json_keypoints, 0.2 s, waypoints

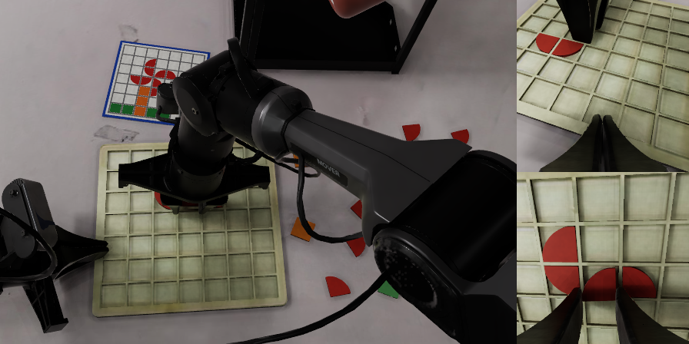R 310 5 22, 0 9 -100, 4 -99 -9, 23. L 251 112 15, 30 -78 -55, -93 -36 2, 0. Camera 5 -1 702, 45 -10 -89, -3 -99 10
{"right": {"points": [309.8, -6.2, 141.7, 309.4, 26.6, 24.2, 311.2, -16.5, 20.2]}, "left": {"points": [215.5, 205.3, 81.2, 241.6, 107.9, 15.3, 260.3, 115.2, 15.0]}}

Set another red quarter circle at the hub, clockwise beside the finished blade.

{"right": {"points": [309.5, -3.5, 140.4, 309.2, 24.3, 22.6, 310.8, -7.9, 19.4]}, "left": {"points": [207.2, 211.5, 68.3, 229.2, 120.8, -7.8, 247.7, 128.3, -8.8]}}
